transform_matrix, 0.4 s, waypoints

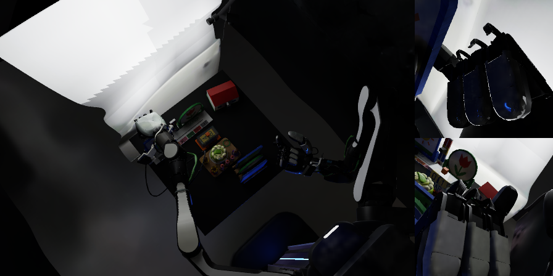R 294 -175 228, 91 -31 29, -42 -63 65, 26, tips 40 98 67, 43 45 73, 23 74 5, 38 72 -9, 49 71 -26. L 629 129 105, 1 -37 -93, 100 -4 3, 6, tips 35 -88 71, 34 -55 72, 17 -76 7, 31 -76 -4, 42 -79 -24. Camera 215 248 1392, 21 -19 -96, -68 -74 0
right matrix: 0.024 -0.423 0.906 0.294 0.710 -0.630 -0.313 -0.175 0.703 0.651 0.285 0.228; gripper: 0.026; thumb: 0.040 0.098 0.067; index: 0.043 0.045 0.073; middle: 0.023 0.074 0.005; ring: 0.038 0.072 -0.009; little: 0.049 0.071 -0.026
left matrix: 0.045 0.999 0.009 0.629 0.927 -0.039 -0.373 0.129 -0.372 0.025 -0.928 0.105; gripper: 0.006; thumb: 0.035 -0.088 0.071; index: 0.034 -0.055 0.072; middle: 0.017 -0.076 0.007; ring: 0.031 -0.076 -0.004; little: 0.042 -0.079 -0.024

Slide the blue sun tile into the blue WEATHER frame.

right matrix: 0.016 -0.418 0.908 0.293 0.703 -0.641 -0.308 -0.173 0.711 0.643 0.284 0.230; gripper: 0.032; thumb: 0.040 0.096 0.067; index: 0.043 0.047 0.072
left matrix: 0.045 0.999 0.009 0.629 0.928 -0.039 -0.370 0.129 -0.369 0.025 -0.929 0.101; gripper: 0.000
